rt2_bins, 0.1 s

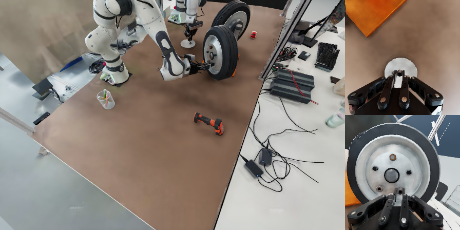R 632 -240 170, 69 73 0, 64 -60 47, 20. L 293 127 72, 0 0 -100, -51 -86 0, 21. Camera 853 -1130 863, -29 48 -83, 87 50 -2

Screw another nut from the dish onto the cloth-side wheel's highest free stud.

0 128 128 128 129 128 128 133 128 128 128 128 128 128 254
